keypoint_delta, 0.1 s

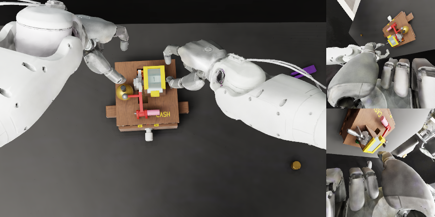R 17 849 293, -50 87 -2, 5 1 -100, 32, tips -50 -72 196, -46 -112 195, -23 -75 100, -5 -78 94, 15 -85 83. L -92 705 257, 23 93 -29, -1 30 95, 69, tips -51 60 199, -50 140 199, -17 77 102, 2 78 96, 21 80 84. Camera 1026, 0 97 23, 100 0 0

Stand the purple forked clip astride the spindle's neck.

R507501505501500507502501498 L500500500500501504500499496t500500500i500499500m500500500l500500500
